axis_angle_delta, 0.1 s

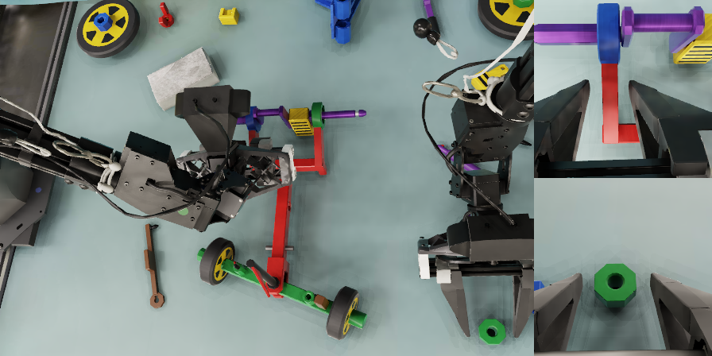R -162 -273 25, -87 -6 -49, -7 100 0, 46. L 54 35 43, 67 3 -74, 4 -100 -1, 26. Camera -244 -205 707, 34 29 -89, 10 -96 -27

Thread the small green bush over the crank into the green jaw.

right position: -0.2 0.0 -0.1; gripper: 4.6
left position: 0.3 0.1 -0.2; rotation: -0.04 0.14 0.99 0.1; gripper: 2.7
